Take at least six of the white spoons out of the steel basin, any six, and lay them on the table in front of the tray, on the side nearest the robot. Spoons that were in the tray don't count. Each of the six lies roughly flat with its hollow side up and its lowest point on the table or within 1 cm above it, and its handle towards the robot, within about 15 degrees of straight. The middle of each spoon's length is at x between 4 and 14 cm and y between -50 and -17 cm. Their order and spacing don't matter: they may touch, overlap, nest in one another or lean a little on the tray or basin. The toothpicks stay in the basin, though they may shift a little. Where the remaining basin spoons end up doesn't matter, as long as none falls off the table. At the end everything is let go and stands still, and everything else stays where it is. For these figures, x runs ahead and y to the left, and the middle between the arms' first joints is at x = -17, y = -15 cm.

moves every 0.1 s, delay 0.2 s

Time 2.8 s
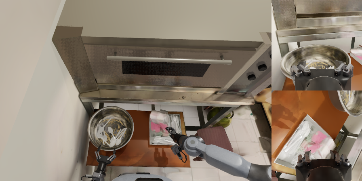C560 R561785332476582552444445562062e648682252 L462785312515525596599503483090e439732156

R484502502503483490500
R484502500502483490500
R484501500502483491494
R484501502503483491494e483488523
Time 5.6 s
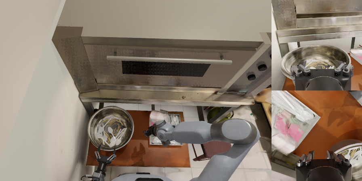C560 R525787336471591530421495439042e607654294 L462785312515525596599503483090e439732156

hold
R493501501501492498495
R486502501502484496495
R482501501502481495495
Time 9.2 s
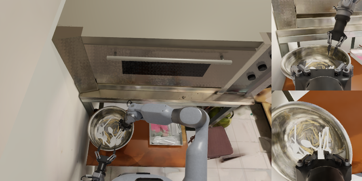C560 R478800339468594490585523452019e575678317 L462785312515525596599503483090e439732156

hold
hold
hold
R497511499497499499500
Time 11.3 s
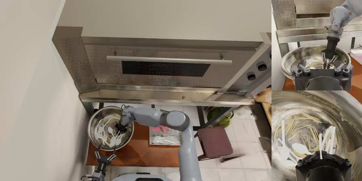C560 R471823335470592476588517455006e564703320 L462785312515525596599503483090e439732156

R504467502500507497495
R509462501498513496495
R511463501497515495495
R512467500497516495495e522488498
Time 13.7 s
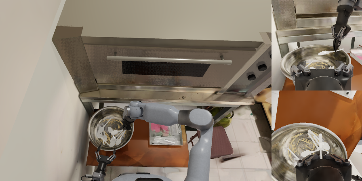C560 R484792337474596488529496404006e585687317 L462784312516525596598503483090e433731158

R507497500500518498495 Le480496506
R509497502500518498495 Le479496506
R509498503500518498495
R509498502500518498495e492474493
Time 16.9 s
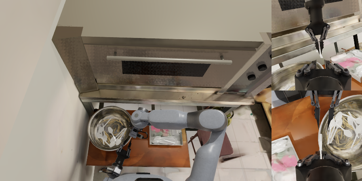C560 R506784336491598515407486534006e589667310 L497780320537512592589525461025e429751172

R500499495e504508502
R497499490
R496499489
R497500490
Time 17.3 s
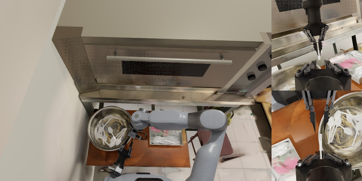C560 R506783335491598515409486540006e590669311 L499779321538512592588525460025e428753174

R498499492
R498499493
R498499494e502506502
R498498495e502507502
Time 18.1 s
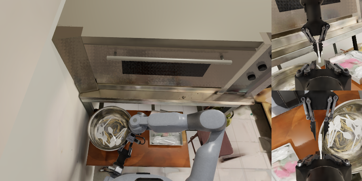C560 R503783329491598515409486540006e590670311 L499779321538511592588526460020e428753174

L501500500500500500494
L501500500500500500494
L501500500500500500494e496500502
R500500500500500500522
R500500500500500500522 Le501500499
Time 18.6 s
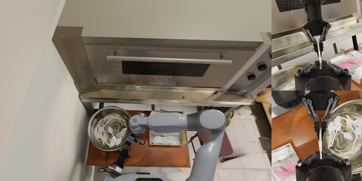C560 R504783329492599515409486540006e590670311 L499779321538511592588526461007e428753174

R500500501499499501517 L500500500492497479494
R500501502497499503505 L499500500484494459494
R500501503497500504500 L498500500482493453494
R500501502497500504500 L498499500482493453494e508499496
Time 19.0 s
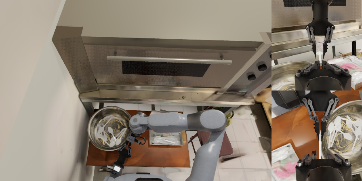C560 R504783329491599514409486539026e591671311 L499779321538512592592502462007e430753173

R499501501496499504500e514512499 L498500500481493452494e503499498
R500501502496499504500e514512499 L500500499482494453494
R501501502496499504500 L499499500482494453494
R500501502497499504500 L499500500481494452494e504499498
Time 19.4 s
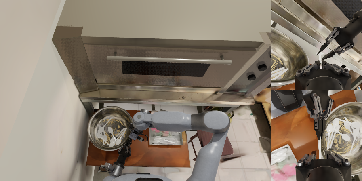C560 R503783330486598510410483539027e595674311 L499780321537512592576439477007e434753171

R499501502497499505500 L498500500481494452494e498499500
R499501502496499504500 L501501499482494454494
R500500502496500504500 L500500500482494453494
R500500502496499504500 L500502499481494452494e502499499
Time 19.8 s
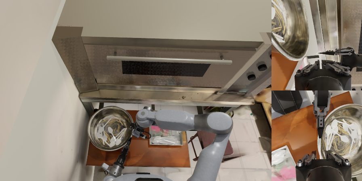C560 R504784331479598505410479539027e600677310 L499779321538512592507401511007e438753169

R500501502496499504500 L498503500481494453494e493500502
R500501503497500504500 L502503499481495454494
R500500502498500503491 L502501499482494453494
R499499500499500501491 L500500499482494452494e503499499
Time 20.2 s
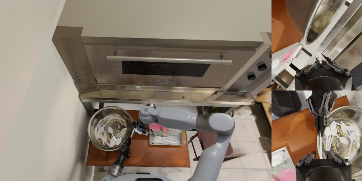C560 R504784331474597500411476539027e603680309 L499779321538513592440428535007e441752168

R499499499500499501490 L500502499489497473494e488500503
R499499499500499501495 L503503499497501495494
R499500500500500500483 L503500499
R499500500500500500485
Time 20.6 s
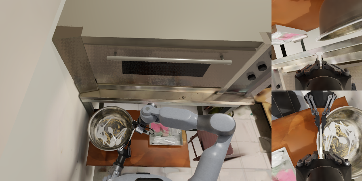C560 R504784332473596499411475539017e604681309 L499779321538513592412474540007e442752168

R500500500500500500493 Le491500503
Le491500503
hold
hold
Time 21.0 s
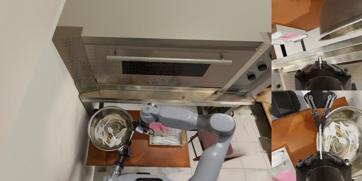C560 R504784332473596499411475539006e604681309 L499779321538513592412474540007e441752168

hold
L501500500500500500518
L501500500500500500519
L495498486500500500515
L487496474
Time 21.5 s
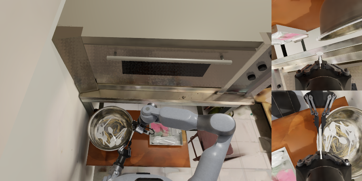C560 R504784332473596499411475539006e604681308 L500779321538513591412474540014e440751168

R512505494501498499496 L484499469500498500500
R523511488502496498496 L484499472
R530515484501496497496 L485501473500497500500e488466485
R530514483501495496496 L485499474500496500500
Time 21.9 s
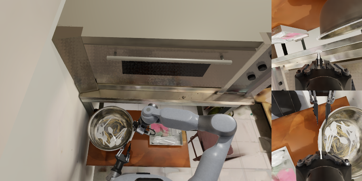C560 R507786331473596499411475537006e606681307 L496778311538511592412474540024e436742162

R530514485502495496496 L487500473500497500500
R529513484502496497496 L486500474500497500500
R530514483501496497496 L490502484506500522500
R530514483501495497496 L495503494513503543500e499491497
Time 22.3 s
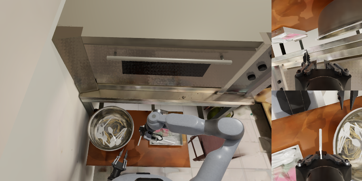C560 R518791325478598500407479531006e613681303 L490777301534510593410474536024e433729157

R529514484502495496496 L494500501516504549500e494498501
R529514484502496496496 L499498500516505549500
R529513484501496497496 L498497501516505548500
R530513484501496497496 L497498501516504547500e490500503
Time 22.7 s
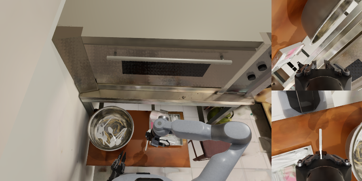C560 R530797319482598502405483524006e620681298 L489778298533512594445422530024e433725155

R530514484501496496496 L497498501517505549500e486501505
R529514483501495496496 L501497500516506549500
R529514484501495497496 L500499501516505548500
R530514483501496497496 L500498501516505548500
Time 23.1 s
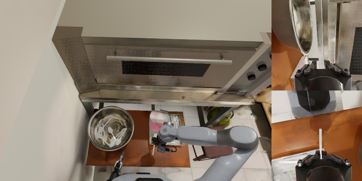C560 R542802313487599503403487518006e626682292 L488778298532511594515401507024e431724156

R530513483500496497496 L499499500516505548500e497501501
R529513483500496497496 L499499500516505548500e500500500
R529513484501496496496 L500500500516506548500
R529514483501495496496 L499500501515505548500
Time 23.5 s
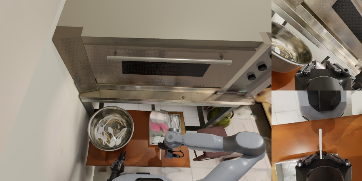C560 R553807308491599504401490512006e632683286 L488778298532511594570431484024e430725156

R529514483500495496496 L497501501515504549500
R529514483500496497496 L497500500516504549500e505499498
R517508490 L497500500509502528500e486501504
R514509490500499498496 L501501499502502506500
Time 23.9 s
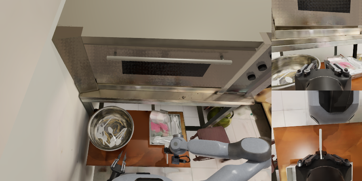C560 R566813301496600506400496505006e637685279 L488777299532510594594511467024e437725154

R515512493501498498496
R515514489499498498496
R509508492 Le485501505
R505509496 Le483502506
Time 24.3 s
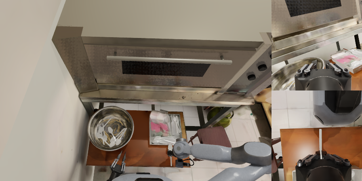C560 R572817298499600507400498502006e640687275 L488777298532509594590526466024e433725155

R504511498 L502501499
R504511497
R503509498
R503508498
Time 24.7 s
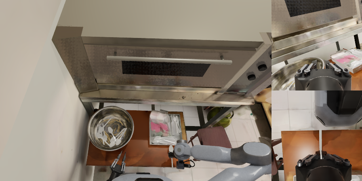C560 R574821297499600506400499501006e640688275 L488777298533509594590526466024e430725156

R503507498500499499496 Le488501505
R503507499 Le489501505
R502507498
R502506498
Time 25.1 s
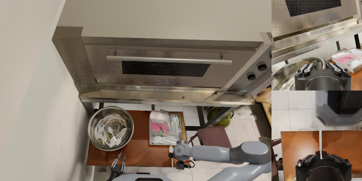C560 R575824296499600506400499500006e640689276 L488777298532510594590526466024e428725157

R501504498500500500514
R501502500500500500513
R501501499500500500510
hold
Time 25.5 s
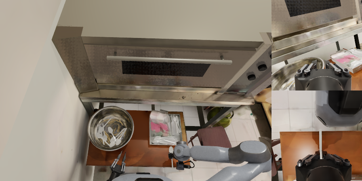C560 R575825296499600506400499500011e639690277 L488777298533509594590526466024e428725157

hold
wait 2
R495486501500497500500
R490471504499494500500
R476464512500488501500
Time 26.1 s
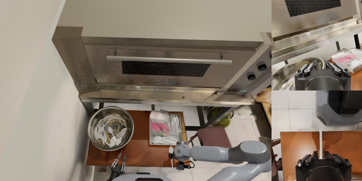C560 R575825296500600506400500500017e639689277 L488777298533510594590526466024e427725158

R467466517500482501500
R463469517500480501500
R463471518500480501500
R463472517500481501500
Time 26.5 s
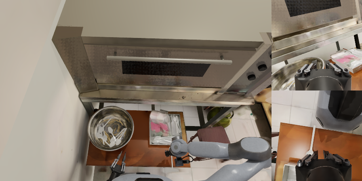C560 R565812299497600503402498480017e635682281 L488777298533510594590526466024e427725158

R463472519501481502500
R464473518500481502500
R465474517500482502500
R467478517501482502500
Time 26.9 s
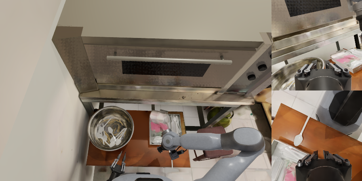C560 R550802305495600500412496453017e625675290 L488777298533510594590526466024e427725158

R469482515501482502500e471479514
R471488514501482502500e469479514
R474492516501481501500
R474496514500481502500
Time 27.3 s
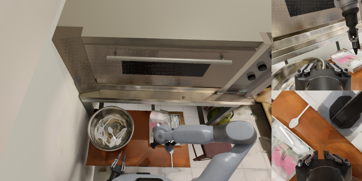C560 R536794310491600498428492431017e615668297 L488777298533510594590526466024e427725158

R471498513500481503500e467485512
R473500512501481502500e460478510
R475499515502481502500
R475499514501482502500
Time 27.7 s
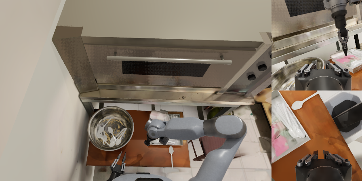C560 R524793315488599495451490414017e604664302 L488777298533510594590526466024e427725158

R473499513501482503500e469492508
R472499512501481503500e466489506
R474498514501482502500
R473498515502482503500
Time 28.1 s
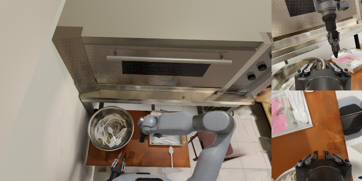C560 R513793319486599492477489403017e591660306 L488777298533510594590526466024e427725158

R471498514502482504500e467491502
R471499512501482504500e465492502
R474498516503481503500
R475503515502482503500
